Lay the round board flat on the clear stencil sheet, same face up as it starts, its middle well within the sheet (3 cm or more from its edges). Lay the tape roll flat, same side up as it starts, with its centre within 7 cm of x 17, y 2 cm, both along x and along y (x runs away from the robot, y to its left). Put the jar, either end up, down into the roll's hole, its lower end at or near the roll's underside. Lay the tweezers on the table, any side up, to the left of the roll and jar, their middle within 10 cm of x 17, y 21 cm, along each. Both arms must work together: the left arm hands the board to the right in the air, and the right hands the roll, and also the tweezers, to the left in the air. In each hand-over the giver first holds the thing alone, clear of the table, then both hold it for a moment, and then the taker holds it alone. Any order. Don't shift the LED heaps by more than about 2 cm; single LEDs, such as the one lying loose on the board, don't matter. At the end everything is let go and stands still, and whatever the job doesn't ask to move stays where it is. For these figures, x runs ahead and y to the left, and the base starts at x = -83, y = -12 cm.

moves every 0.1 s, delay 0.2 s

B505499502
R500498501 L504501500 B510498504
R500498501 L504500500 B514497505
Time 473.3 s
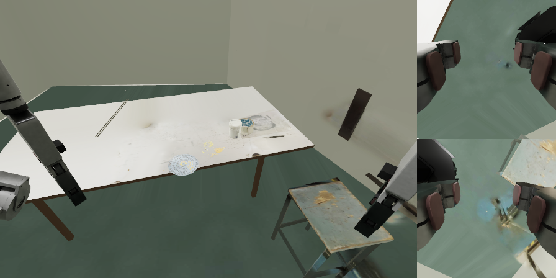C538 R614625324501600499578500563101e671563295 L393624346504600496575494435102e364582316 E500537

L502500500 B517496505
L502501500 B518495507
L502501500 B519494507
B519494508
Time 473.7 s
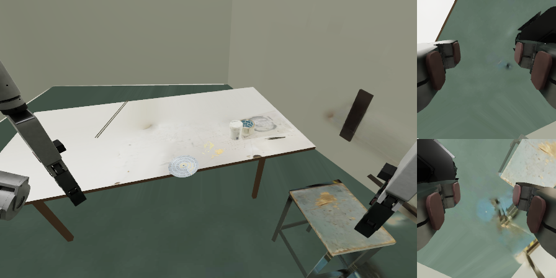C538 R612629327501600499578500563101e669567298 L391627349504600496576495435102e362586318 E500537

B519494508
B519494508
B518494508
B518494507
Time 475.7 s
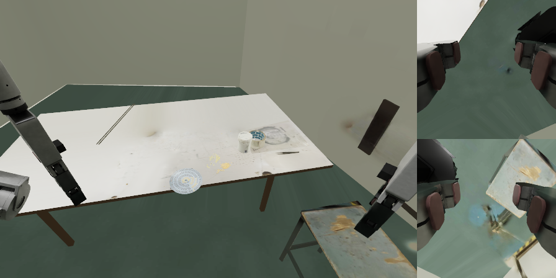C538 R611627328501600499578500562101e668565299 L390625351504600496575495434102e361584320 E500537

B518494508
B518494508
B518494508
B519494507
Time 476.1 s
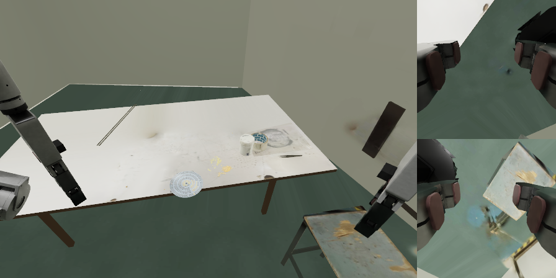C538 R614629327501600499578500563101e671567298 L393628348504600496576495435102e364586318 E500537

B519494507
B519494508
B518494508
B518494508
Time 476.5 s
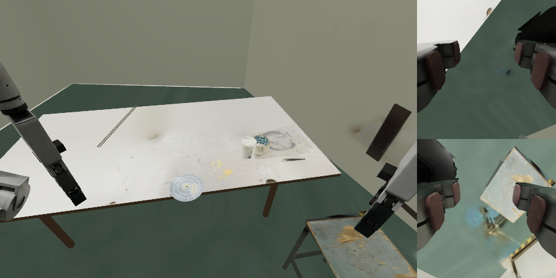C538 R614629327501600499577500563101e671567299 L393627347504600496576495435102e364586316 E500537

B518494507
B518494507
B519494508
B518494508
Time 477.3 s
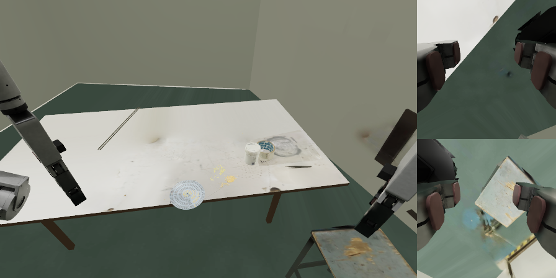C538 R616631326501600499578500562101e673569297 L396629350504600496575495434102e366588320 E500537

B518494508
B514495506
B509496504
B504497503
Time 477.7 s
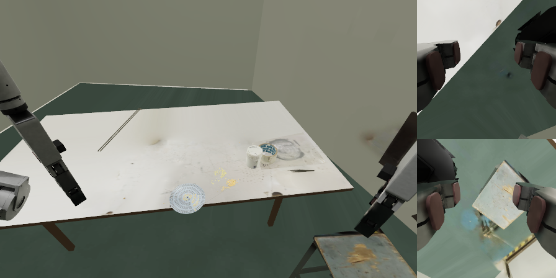C538 R612631327501600499578500563101e669569298 L391630348504600496576495435102e362588317 E500537

hold
hold
hold
hold
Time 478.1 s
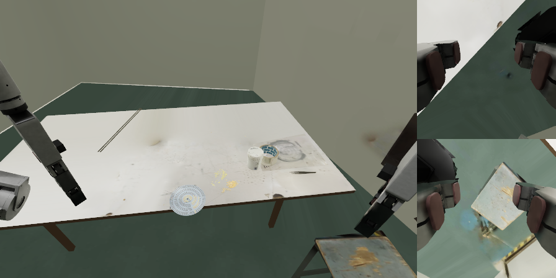C538 R610634323501600499578500563101e667572294 L389632346504600496575495435102e360591315 E500537

R499500503500501500500e499500501
R494500512502504500500e495501505
R488501524503507501500e489503511
R483502534504510501500e483505516
R477502543505514501500e477506520
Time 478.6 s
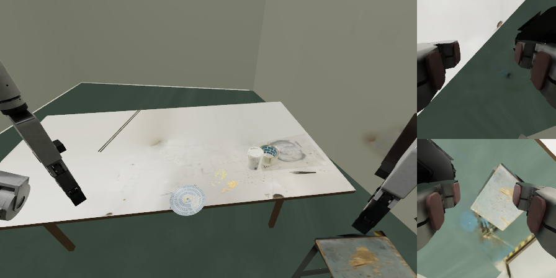C538 R609634326501600501581499559101e665572296 L389632346504600496575495434102e360591315 E500537

R472502551506516502500e472506524
R469503556507518502500e467507525
R467503558507520502500e461507526
R464504559507522501500e456506526
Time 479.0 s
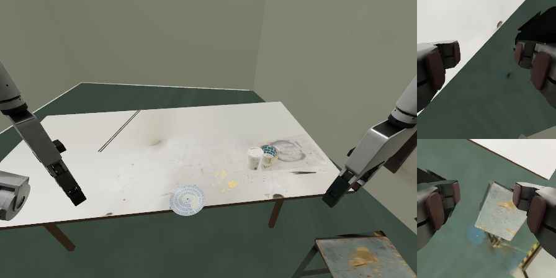C538 R599635346501600510592496539101e655574304 L389632346504600496575495434102e360591315 E500537

R463504559507523501500e451505525
R463504556507523501500e449506523
R464505552507523500500e446506520
R465506547508522499500e444505516
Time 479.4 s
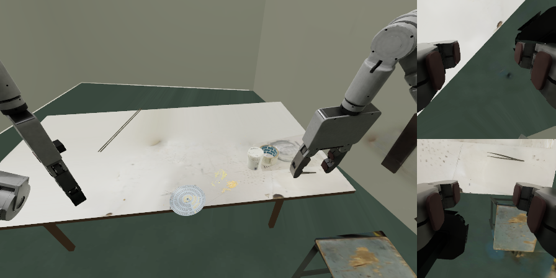C538 R584637375505597522600495500101e634577316 L389632346504600496575495435102e360591315 E500537

R466505541508522499500e444504512
R468504536508521499500e444502509
R470503530508519498500e445501505
R473502524508517497500e446500502
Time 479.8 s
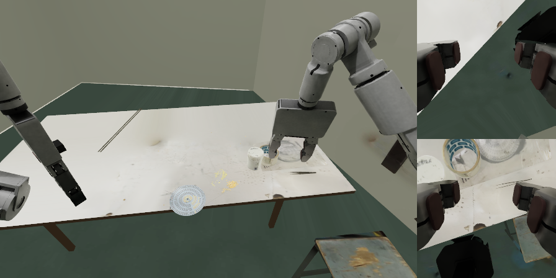C538 R571639395516594531593495465101e611579321 L389632346504600496575495435102e360591315 E500537

R475500519508515496500e450499499
R478499514508514496500e454498497
R481497510508512497500e460499495
R484496507507509497500e467499494
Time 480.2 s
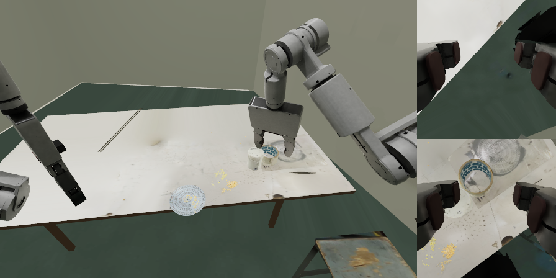C538 R563639403528589536583496444101e593579322 L389632346504600496575494435102e360591315 E500537

R487496505506506497500e473498495
R490497503504504498500e480499496
R494498502502503499500e487498497
R497500500e495499499
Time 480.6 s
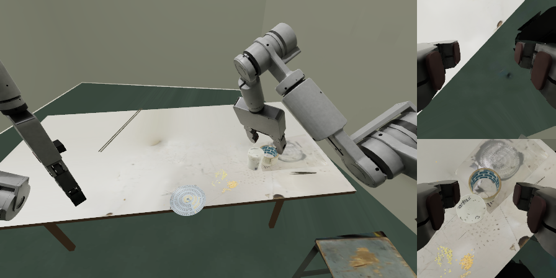C538 R558637407537584541575499434101e580578320 L389632346504600496575494435102e360591315 E500537

hold
hold
hold
hold
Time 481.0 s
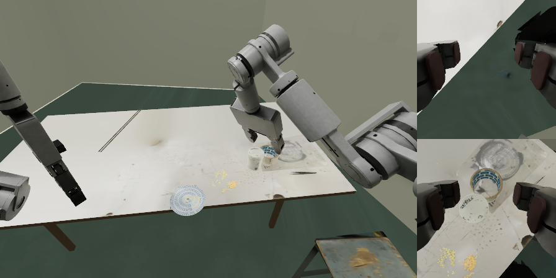C538 R557637407538583541574499432101e577578320 L389632346504600496575495435102e360591315 E500537

R504507507499501501500e501500500
R514525521497503503500e503499501
R522539527496504504500e504499502
R521535519496504503500e504500501
R510517507498502501500e501499500
R502503500
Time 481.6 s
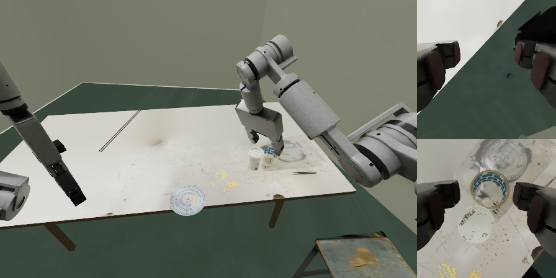C538 R562647415536586536571500429101e578578320 L389632346504600496575494435102e360591315 E500537

hold
hold
hold
hold
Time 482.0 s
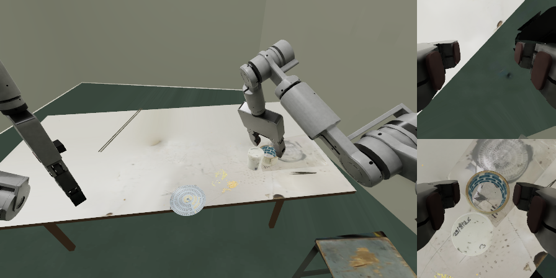C538 R564650416536587535570499429101e579578320 L389632346504600496575494435102e360591315 E500537

R501503500
R501505500
R502506500
R502506500
R502506501
R502506502
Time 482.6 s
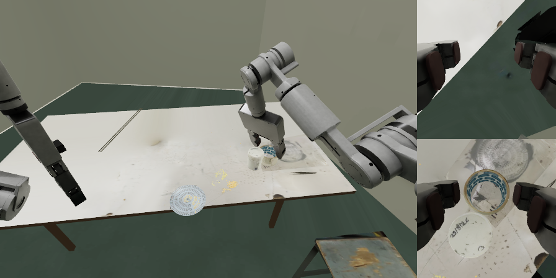C538 R565652416536587535570499429101e579579320 L389632346504600496575494435102e360591315 E500537

R502505502
R502505501
R502504501
R502504501
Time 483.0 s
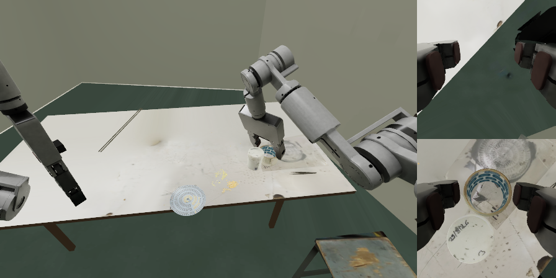C538 R565654417536587535570500429101e580580320 L389632346504600496575494435102e360591315 E500537

R502503502
R502504502
R501503501
R501503500e503496501
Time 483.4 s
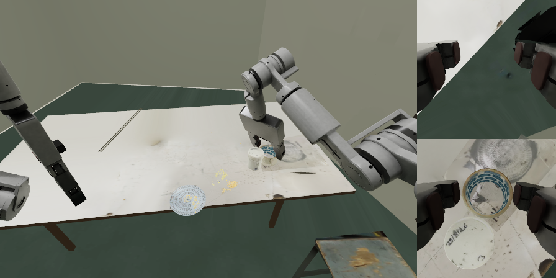C538 R566655418536587535570500429101e580581320 L389632346504600496575495435102e360591315 E500537

R501503501e503496501
R503501502
R502502501
hold
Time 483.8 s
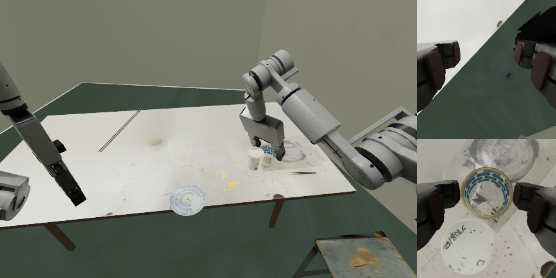C538 R566657418536587535570500429101e581580320 L389632346504600496575495435102e360591315 E500537

R501502500
hold
R501502501
R501502501
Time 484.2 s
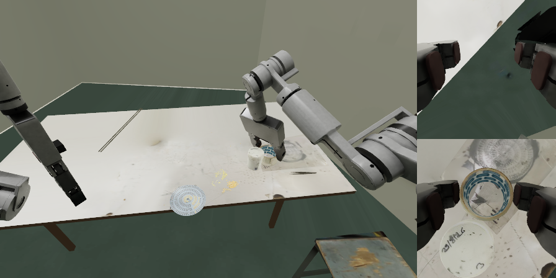C538 R566657418536587535570500429101e581580320 L389632346504600496575495435102e360591315 E500537

R501502500
R501502501
R501503501
R501502500
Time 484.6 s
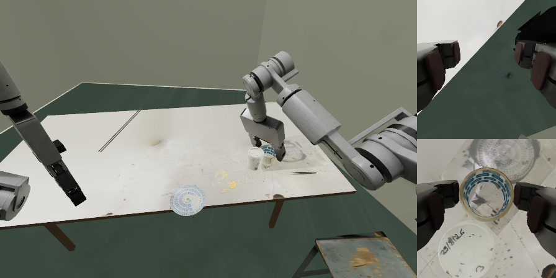C538 R567658418536587535570500429101e581581320 L389632346504600496575495435102e360591315 E500537

hold
hold
hold
hold
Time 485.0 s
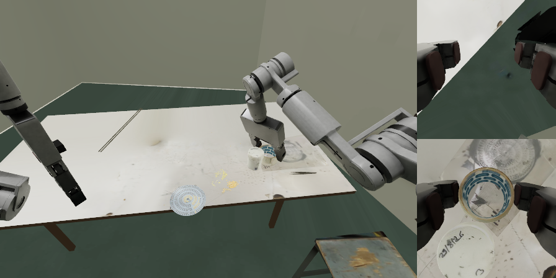C538 R567658419536587535570500429101e581581320 L389632346504600496575495435102e360591315 E500537

R500500500500500500475
R500500500500500500475
R500500500500500500493
hold
R501480501
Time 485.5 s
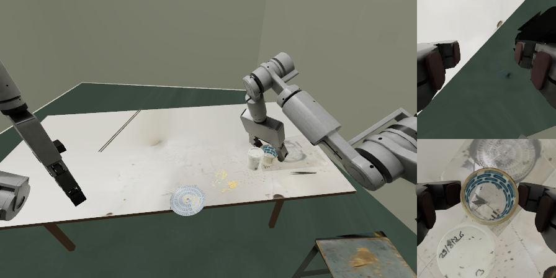C538 R567658419536587535570500429084e581580320 L389632346504600496575495435102e360591315 E500537

R502460502
R500448505500493500500
R498445506500486500500
R496445510501484501500
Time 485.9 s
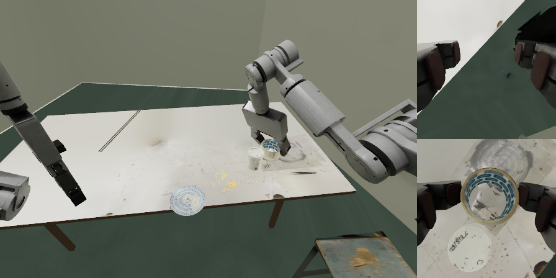C538 R567648419535587536572499431084e582575321 L389632346504600496575495435102e360591315 E500537

R493447512501483501500
R496469507501490500500
R500490502
R501500500
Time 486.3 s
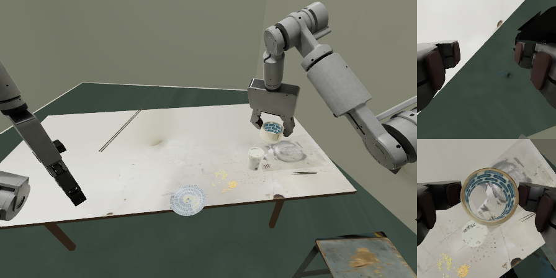C538 R565627423526587543586500449084e588568323 L389632346504600496575495434102e360591315 E500537

hold
hold
R493502501499497500500e498500500
R472508504499489500500e492501499
R446513507498480500500e487503498
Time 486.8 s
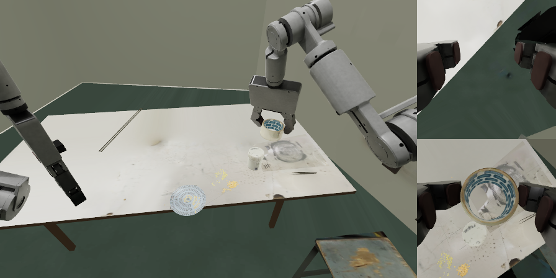C538 R565626423525587543587499450084e588567323 L389632346504600496575495434102e360591315 E500537

R426518506498473500500e480503497
R411519502498469500500e478505496
R406518497499467500500e476505495
R407515492501469501500e479506494
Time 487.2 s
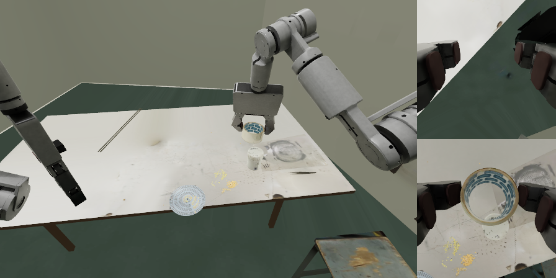C538 R540632426511588547598498481084e583568322 L389632346504600496575495435102e360591315 E500537

R418512490502473501500e482505495
R436508490501479501500e484503495
R461504493501488501500e490502497
R485502497500496501500e497502499
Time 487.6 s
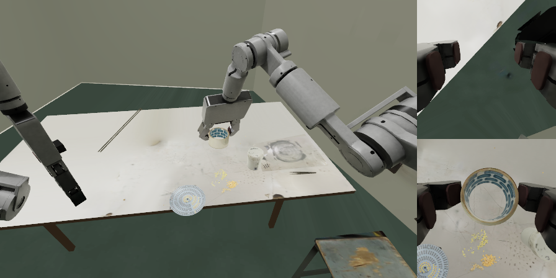C538 R504637423489587548597499525084e575570320 L389632346504600496575495435102e360591315 E500537

R498501500
hold
hold
hold
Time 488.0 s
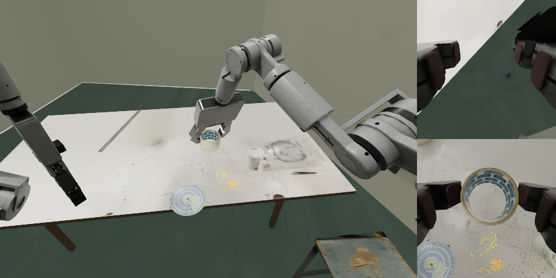C538 R497639422485587547595500532084e572570319 L389632346504600496575494435102e360591315 E500537

L506502502500501498500e501502500
L522507506501504494500e504508499
L544514511502507488500e508516498
L563518515503510482500e512525496
L578518519504512478500e516531494
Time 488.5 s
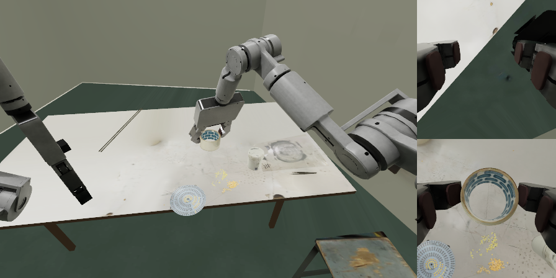C538 R497639422485587547595500532084e572570319 L399635349513599498570489430102e362595314 E500537

L589515523506513475500e519535491
L593509528509512472500e521540487
L591502533512509471500e523543483
L585496538514506472500e524543479
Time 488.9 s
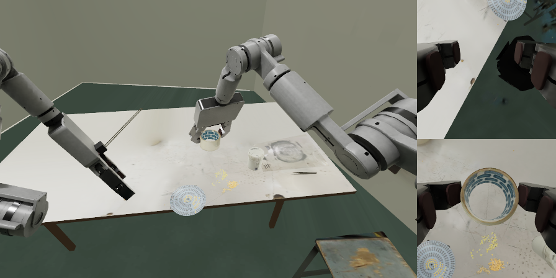C538 R497639422485587547595500532084e572570319 L436640360548588502548476416102e369609310 E500537

L574491543516503473500e525542476
L558488548517500475500e525540473
L541488550517496478500e524537471
L526491550516493481500e523534470
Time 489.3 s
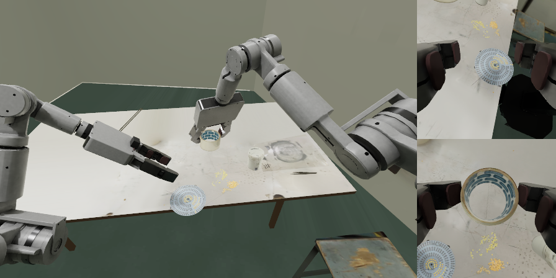C538 R497639422485587547595500532084e572570319 L465636376576563515534481408102e378624303 E500537

L512496548515491485500e522529471
L501500543513490489500e519524473
L495503534510491492500e515519477
L492504525507492495500e511513483
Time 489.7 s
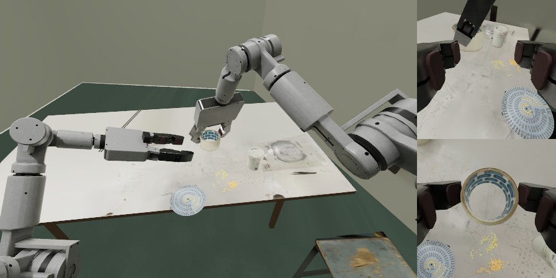C538 R497639422485587547595500532084e572570319 L474632400586533538542497409102e388638291 E500537

L494504514504495497500e507508489
L499502504e503502497
hold
hold
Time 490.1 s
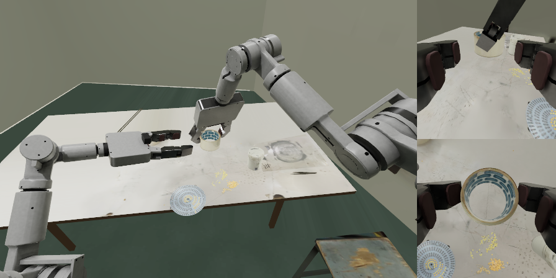C538 R497639422485587547595500532084e572570319 L472633407585526547548501412102e391642285 E500537

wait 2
L515506509e509498504
L546517522e526494509
L556519521e530493509
L532508508e516496505
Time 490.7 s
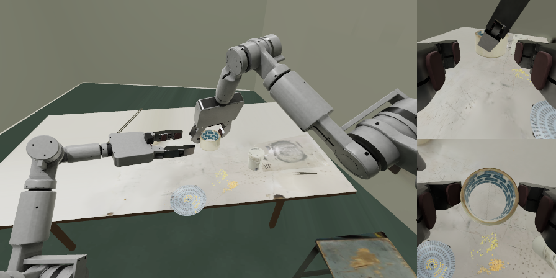C538 R496639422484587547595500532084e572570319 L476636411584526548549501413102e394642285 E500537

L508501501
hold
hold
hold
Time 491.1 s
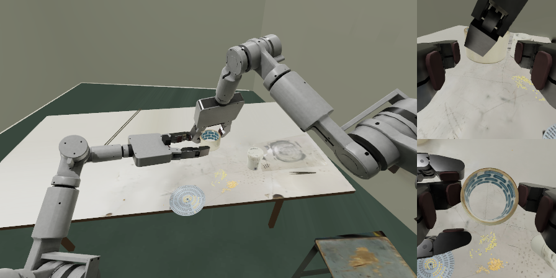C538 R497639422485587547595500532084e572570319 L488640414585526546548500412102e400641287 E500537

L502501501
L504502503
L504502504
L505501503e487499503
L505501503e485499503
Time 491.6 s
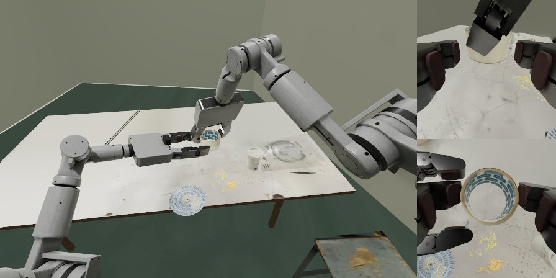C538 R497639422485587547595500532084e572570319 L488641415585526547548500413102e400641287 E500537

L503504502
L504502502
L504501502
L503501502e491499503
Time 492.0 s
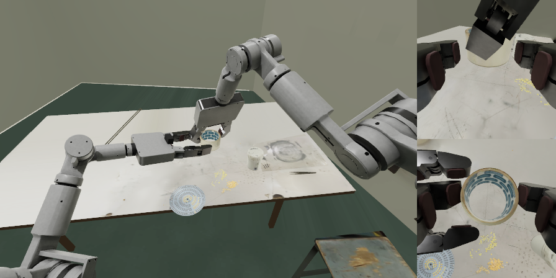C538 R497639422485587547595500532084e572570319 L490641416585526547548500412102e397640288 E500537

L503501501e488499503
L502503501
L502502501
L502501501
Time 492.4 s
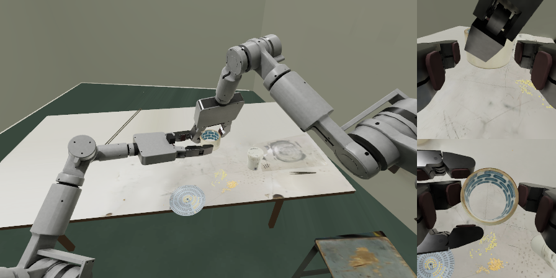C538 R497639422485587547595500532084e572570319 L492641417585525547548501412102e395640288 E500537

L503500501
L502500501e492498503
L502500501e491498503
L500502501
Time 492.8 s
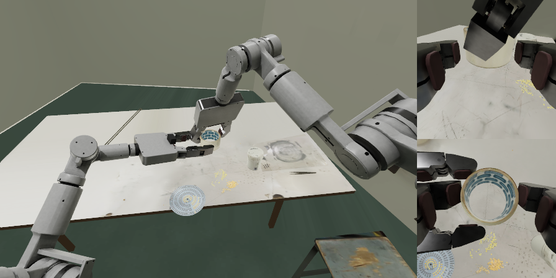C538 R497639422485587547595500532084e572570319 L493641417585525547548500412102e395640289 E500537

L502501501
L502501501
L502501501
L502501501
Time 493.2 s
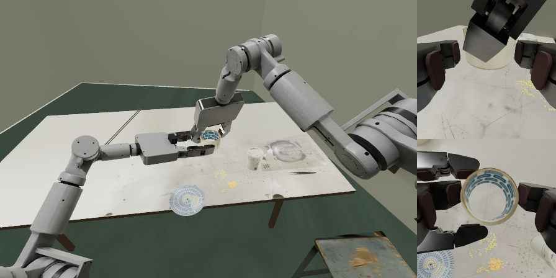C538 R497639422485587547595500532084e572570319 L493642418585526547548500412102e393640289 E500537

L502501501
L502500501e494498503
Le493498502
hold
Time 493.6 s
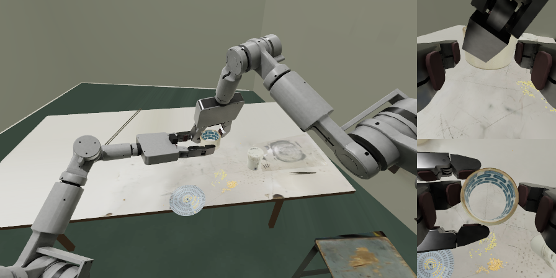C538 R497639422485587547595500532084e572570319 L494642418585526547548500412102e393639289 E500537

hold
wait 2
L500501500500500500461
L500501500500500500461
L500500500499500500483
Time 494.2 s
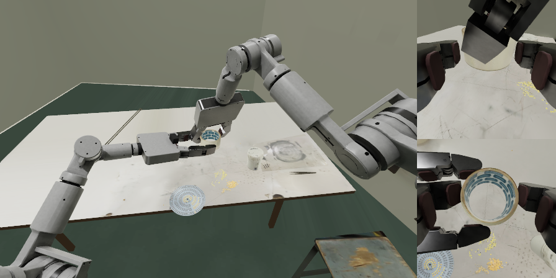C538 R496638422484587547595500531084e572570319 L495642418585525547548501412089e392639290 E500537

L500500500500500500494
L500500500500500500494
L500500500500500501494
L500500500500500500504
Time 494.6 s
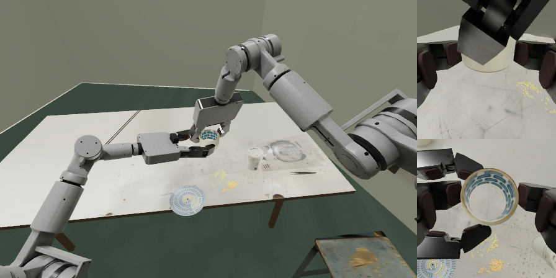C538 R496638422484587547595500532084e572570319 L495642418585526547548500412079e392639290 E500537

hold
hold
hold
R500500500501500500526
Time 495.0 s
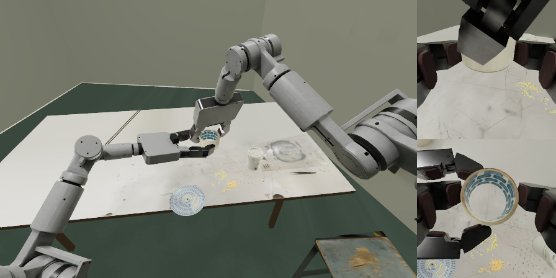C538 R496638422484587547595500532084e572570319 L495642418585526546548500412078e392639290 E500537

R500500500500500500526
R500494500500500500511
R499485499
R500476498
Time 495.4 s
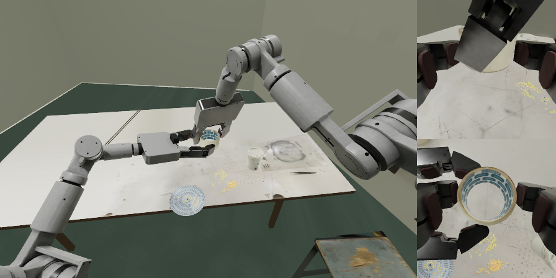C538 R497638422485587547595500532101e572570319 L495642418585526546548500412079e392639290 E500537

R501471496
R504462485
R508456476
R505472487e510488502
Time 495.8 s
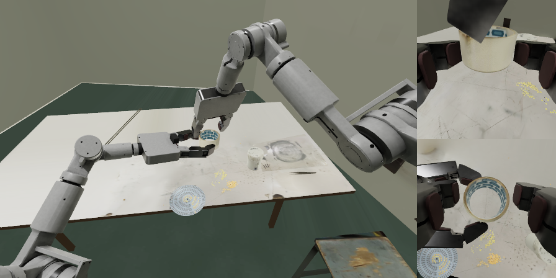C538 R497628420485587547595500531101e572565319 L495642418585526546548500412079e392639290 E500537

R502492498e506493501
R502501501
hold
hold
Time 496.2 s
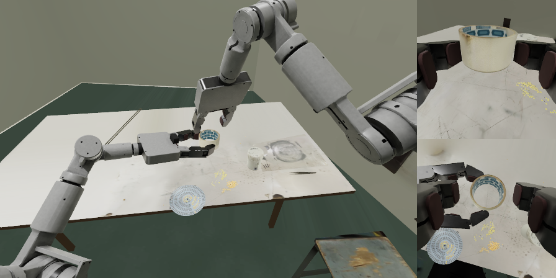C538 R499619415484587547595500532101e575561320 L495642418585526546548500412078e392639290 E500537

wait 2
L490510512500498500500e505500500
L468536532501493501500e515500499
L456559538500491500500e522501497
L469552524498493499500e519500498
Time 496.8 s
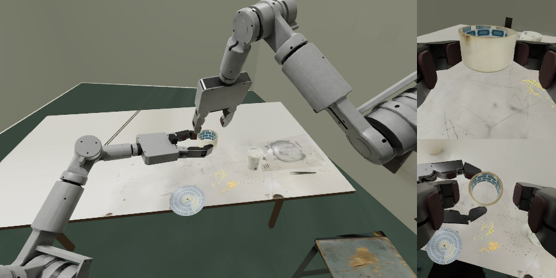C538 R499619415484587547595500532101e575561320 L488649425582526551552502415078e394639290 E500537

L489523508498497499500e509500499
L499503501
hold
hold
